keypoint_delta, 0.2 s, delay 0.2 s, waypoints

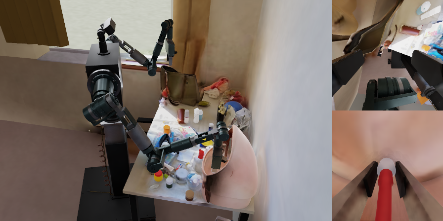R 259 1031 965, 0 100 1, -21 1 -98, 27. L 26 784 1794, 0 100 -2, 15 -2 -99, 80. Camera 1162, 0 56 83, 100 0 0

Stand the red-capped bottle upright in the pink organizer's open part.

R499504500501500495503500504 L500500499501500500501500500
